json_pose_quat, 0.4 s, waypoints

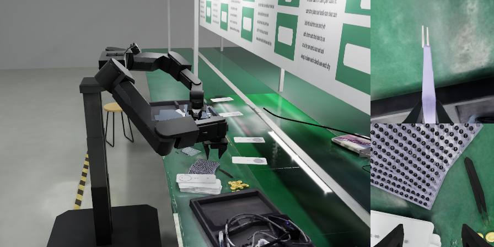R 421 -284 99, -1 15 -99, 100 4 -1, 52. L 420 155 109, 5 21 -98, -98 22 0, 11. Camera 88 -1758 806, 13 93 -34, 99 -14 0
{"right": {"position": [0.421, -0.284, 0.099], "rotation": [0.056, -0.692, -0.718, -0.049], "gripper": 0.052}, "left": {"position": [0.420, 0.155, 0.109], "rotation": [0.083, -0.622, 0.776, 0.066], "gripper": 0.011}}

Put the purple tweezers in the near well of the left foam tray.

{"right": {"position": [0.452, -0.274, 0.093], "rotation": [0.013, -0.583, -0.813, -0.001], "gripper": 0.047}, "left": {"position": [0.387, 0.281, 0.129], "rotation": [0.072, -0.764, 0.636, 0.082], "gripper": 0.000}}
